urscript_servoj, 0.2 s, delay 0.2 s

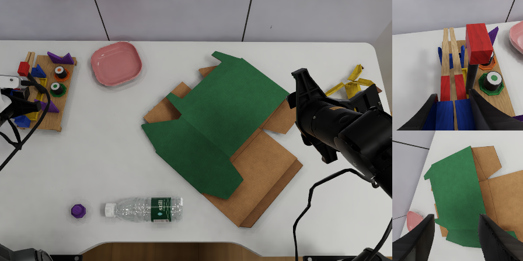R joints 35 65 -59 -20 55 105, 282 -192 282, 59 10 -80, -71 -40 -57, 46. L joints 30 106 -45 59 -30 -35, 421 428 96, 80 -4 -59, -5 -100 0, 34. Camera -5 2 856, 39 -1 -92, 0 -100 1
servoj([0.6137, 1.1376, -1.0348, -0.3425, 0.9556, 1.8340]) # right
rq_move(145) # right
servoj([0.5171, 1.8481, -0.7863, 1.0251, -0.5152, -0.6056]) # left
rq_move(174) # left

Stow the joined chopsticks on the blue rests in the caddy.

servoj([0.5176, 1.8945, -0.7800, 0.9607, -0.5442, -0.5264]) # left
rq_move(255) # left
